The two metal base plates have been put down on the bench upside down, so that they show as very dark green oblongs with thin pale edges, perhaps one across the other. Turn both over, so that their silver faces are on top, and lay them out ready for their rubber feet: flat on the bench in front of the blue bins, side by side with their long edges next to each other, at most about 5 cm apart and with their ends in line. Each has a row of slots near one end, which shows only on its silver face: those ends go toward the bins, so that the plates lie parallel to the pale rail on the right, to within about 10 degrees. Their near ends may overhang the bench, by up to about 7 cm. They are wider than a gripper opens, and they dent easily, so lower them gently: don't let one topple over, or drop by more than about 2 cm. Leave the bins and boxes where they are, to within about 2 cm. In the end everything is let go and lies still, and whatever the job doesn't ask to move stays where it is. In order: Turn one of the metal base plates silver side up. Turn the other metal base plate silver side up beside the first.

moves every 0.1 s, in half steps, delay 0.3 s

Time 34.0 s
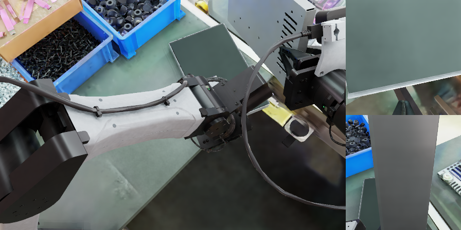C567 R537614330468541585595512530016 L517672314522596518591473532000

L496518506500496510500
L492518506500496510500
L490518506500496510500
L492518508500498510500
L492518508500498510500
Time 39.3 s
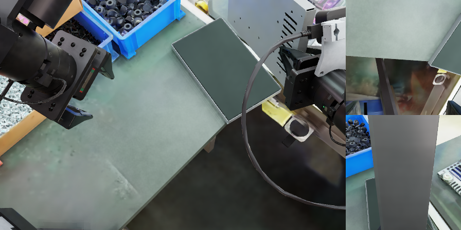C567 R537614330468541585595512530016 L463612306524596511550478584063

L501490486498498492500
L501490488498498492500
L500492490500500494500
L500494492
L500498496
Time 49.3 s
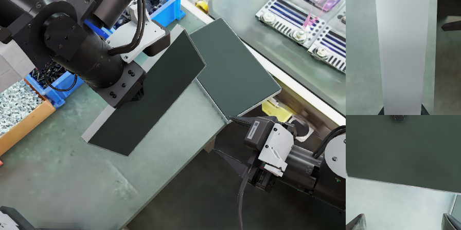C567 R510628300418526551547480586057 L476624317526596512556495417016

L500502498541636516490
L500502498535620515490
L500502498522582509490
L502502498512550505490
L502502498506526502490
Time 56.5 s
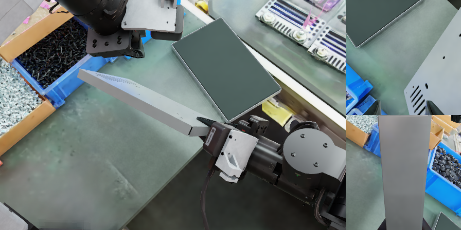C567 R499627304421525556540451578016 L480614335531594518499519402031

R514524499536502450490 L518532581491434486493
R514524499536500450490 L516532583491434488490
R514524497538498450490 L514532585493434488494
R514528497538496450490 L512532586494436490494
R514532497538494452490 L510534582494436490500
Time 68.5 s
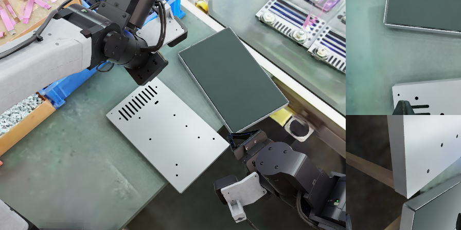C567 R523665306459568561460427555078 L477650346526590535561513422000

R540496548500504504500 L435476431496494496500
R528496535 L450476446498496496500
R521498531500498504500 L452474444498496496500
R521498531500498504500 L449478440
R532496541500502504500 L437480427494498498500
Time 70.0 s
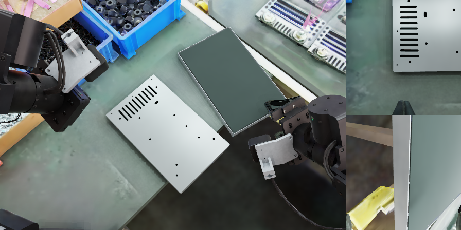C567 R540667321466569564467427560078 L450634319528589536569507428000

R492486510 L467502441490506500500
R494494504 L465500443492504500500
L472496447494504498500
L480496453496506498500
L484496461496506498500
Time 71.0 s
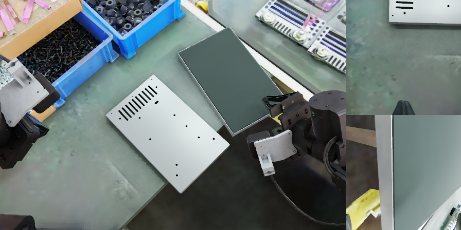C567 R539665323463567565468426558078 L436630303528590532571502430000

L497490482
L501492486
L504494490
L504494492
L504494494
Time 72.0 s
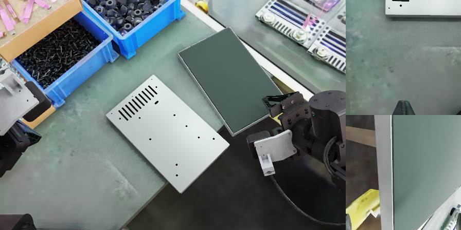C567 R539665323463567565468425558078 L434628300530590532570502429000

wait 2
R498504506
R492508510
R481520523500504500500
R471526533
R462530542502506502500
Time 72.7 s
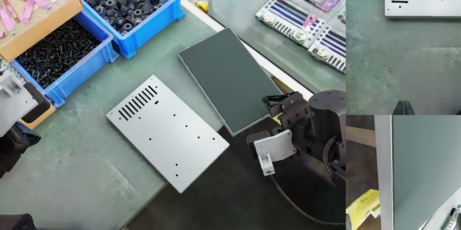C567 R539665323463567564467426559078 L434628300530590533570503429000

R456528550506508504500
R462516546508508506500
R470508537508508508500
R483490525508506508495
R491482514506504506495
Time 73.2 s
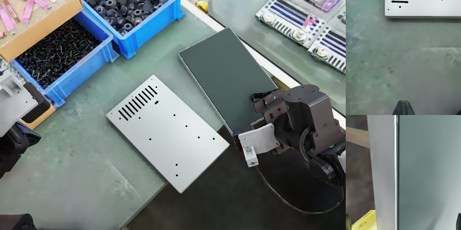C567 R532674330466570563466428561078 L434628300530590533570503429000

R494464506510502508473
R496450502514502509476
R496430502523502515464
R496420500529502519475
R494420502531500521470
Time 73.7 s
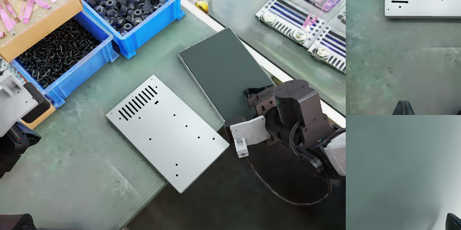C567 R530672333465566567470425558057 L434628300530590533570503429000

R500448492523500515480
R501452488513504517477
R509472478499506516484
R505448480491510528485
R501424486488514539485
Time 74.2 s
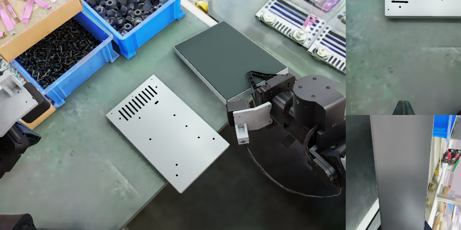C567 R528651338458541581482409537016 L434628300530590533570503429000

R496414490484514547490
R486408497484514555490
R478412499487512559490
R476418495485508561490
R474424493485506561490
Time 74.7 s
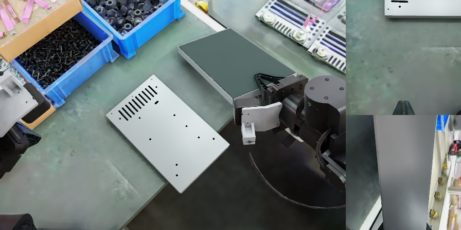C567 R530644334458543580500412548016 L434628300530590532570502429000

R470420493485504563490
R470416495487504563490
R470412497487504565490
R470414497487504565490
R470414497487504563490
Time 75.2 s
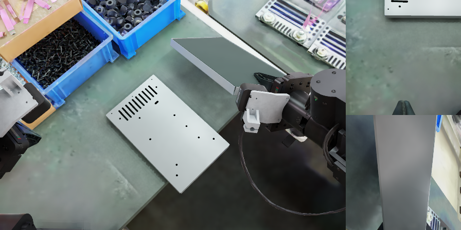C567 R528640332451545575527426562016 L434628300530590532570502429000

R474414499485506563490
R476414499485506561490
R476414501483506561490
R476416501483504561490
R476416501481504559490
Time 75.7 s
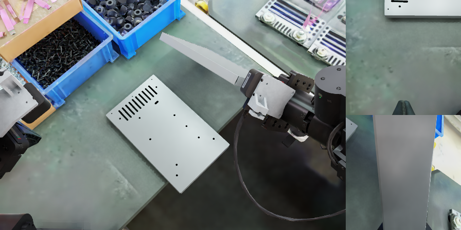C567 R525638329444545570546447571016 L434628300530590532570502429000

R476418499481504559490
R476416499481504559490
R476416499481504559490
R478416499482502557490
R478416499484502555490
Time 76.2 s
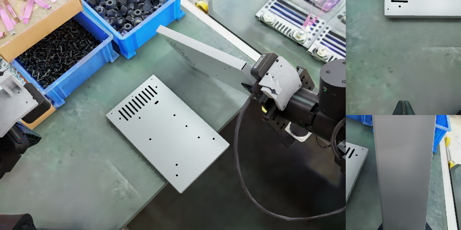C567 R523635328437544564563481575016 L434628300530590532570502429000

R480418499492500546490
R480420501500500540490
R484420505507498532490
R486422507513498525490
R486422509519496521490
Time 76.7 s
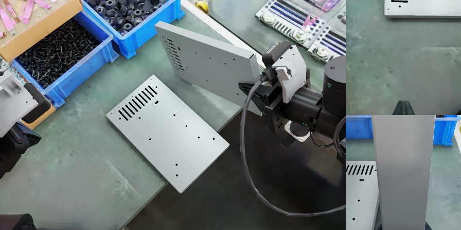C567 R521634326431543559568511572016 L434628300530590532570502429000

R486422509521496517490
R486422509523496517490
R488424509523496517490
R488432509523496515490
R492448508519498511490
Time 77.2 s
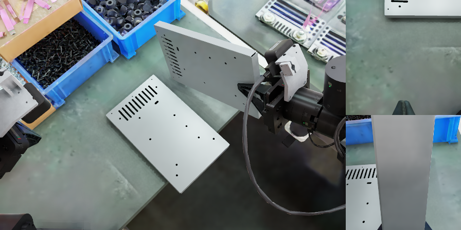C567 R521633326430542558568516571016 L434628300530590532570502429000

R494466508512498507490
R498482506508500504490
R500492504
hold
hold
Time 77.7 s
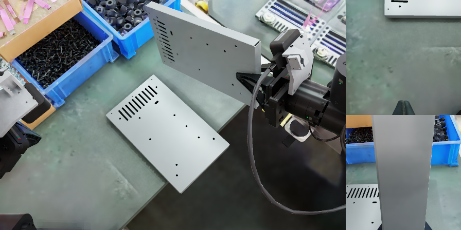C567 R519625327426532560566514574016 L434628300530590532570502429000

R502504500
R502504500
R502504500
R502504500
R502504500
R502504500
R502504500
R502504500
R502504500
R500504498
R500504498
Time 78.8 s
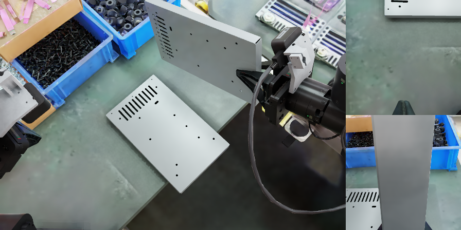C567 R519624327426531560566514574016 L434628300530590532570502429000

R500504498
R500506500
R500506498
R502506498494502502490
R504506500488504507490
R508506500479510517490
R510508500469516525490
R514508501461520532490
R518512501457522534490
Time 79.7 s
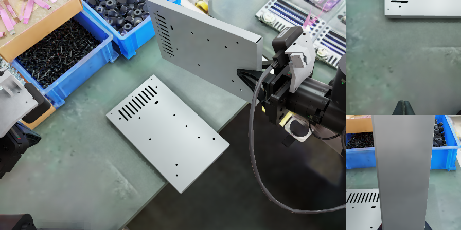C567 R519624327427531561567517572016 L434628300530590532570502429000

R520518501455522534490
R520522499454522536490
R518524497452522536490
R518524497452522536490
R518526499452524536490
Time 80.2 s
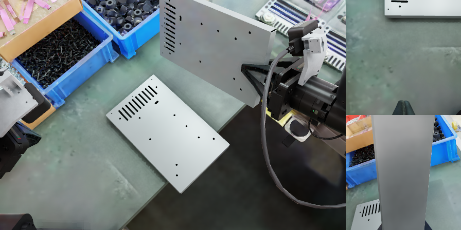C567 R521622328428529563569541560016 L434628300530590532570502429000

R518528499452524536490
R520532499451524534490
R520536499451522534490
R520540499452522536490
R520544497452522536490
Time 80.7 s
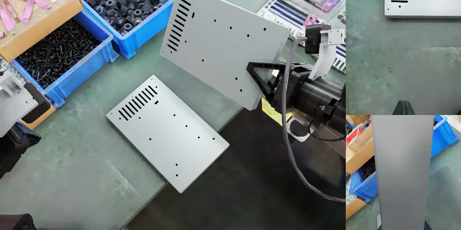C567 R524624328430529565563568537016 L434628300530590532570502429000

R518548497452520536490
R516548497454520538490
R514550499454518538490
R510554498456516538490
R508560500458516538490
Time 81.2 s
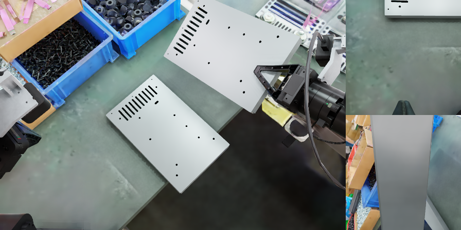C567 R528629329433533567550586507016 L434628300530590532570502429000

R506564500460516538490
R500570502469510531490
R496572502481506523490
R490568504493502516490
R488562505501500512490
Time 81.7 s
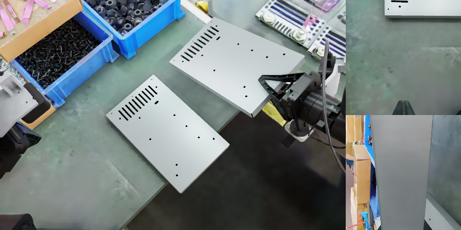C567 R531642329435538566529592475016 L434628300530590532570502429000

R488540505506498508505
R494536500504498504500
R498546490494498496514
R501558486485498489513
R503576480475498479527
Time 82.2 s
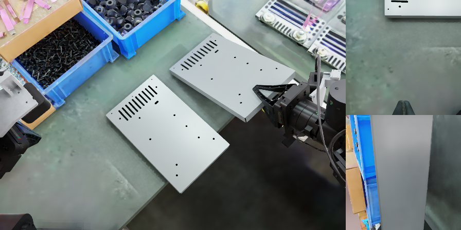C567 R530653331435537566523593471016 L434628300530590532570502429000

R503590480469498473519
R503602480463498468525
R507610478458498466515
R511608474461498468518
R513606469463498470511
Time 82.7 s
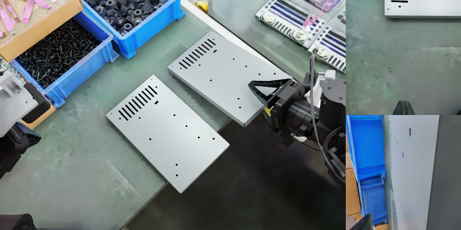C567 R529658332436542564528591468054 L434628300530590532570502429000

R513596465467498475512
R513586465471498477506
R516566463475498481500
R520550459477498483500
R532528449477498485500
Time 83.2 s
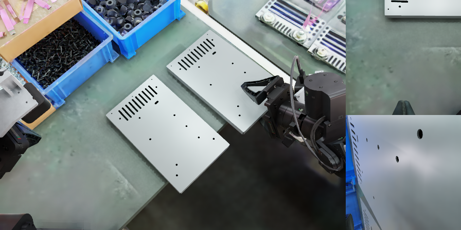C567 R529667332441555559537583458078 L434628300530590532570502429000

R541510438477498485500
R551492428477498483509
R558496413471498481509
R550504412465496482516
R538510418461496484512
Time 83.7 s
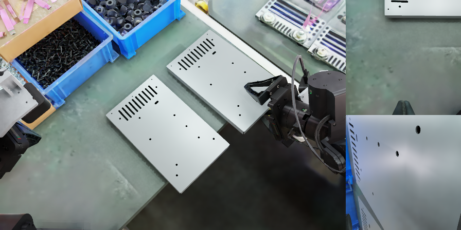C567 R532662331443556560538583459080 L434628300530590532570502429000

R525540431457494484507
R519562439459494484500
R516578445459496486500
R514574451463496488500
R512564457470498489500
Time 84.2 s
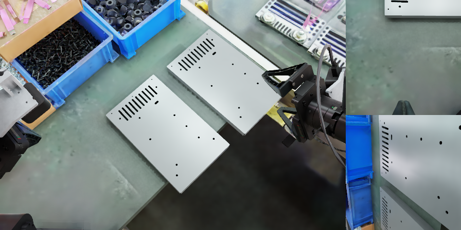C567 R537648326444556561540583460098 L434628300530590532570502429000

R510560462472498489500
R511554466476498491500
R509546470480498493500
R507532476486498495500
R505524482490500496500
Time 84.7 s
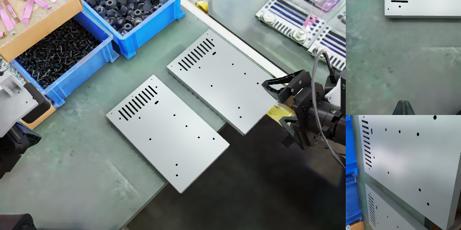C567 R538653323446562556543578455098 L434628300530590532570502429000

R503516488492500498500
R502508494
hold
hold
hold
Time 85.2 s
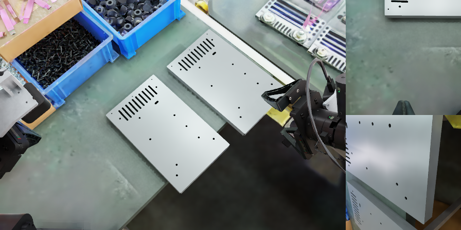C567 R539658319447568550546573449098 L434628300530590532570502429000

hold
hold
hold
hold
hold
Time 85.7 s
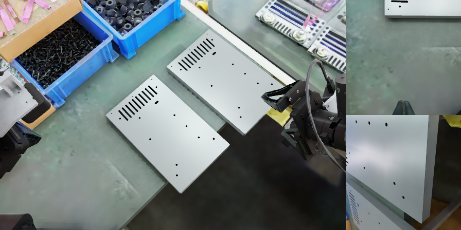C567 R539658319447568550545573449098 L434628300530590532570502429000

hold
hold
hold
hold
hold
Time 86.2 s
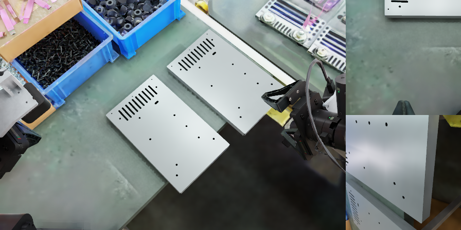C567 R539658319447568550545573449098 L434628300530590532570502429000

hold
hold
hold
hold
hold
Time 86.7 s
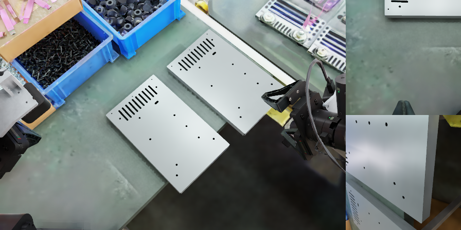C567 R539658319447568550545573449098 L434628300530590532570502429000

done
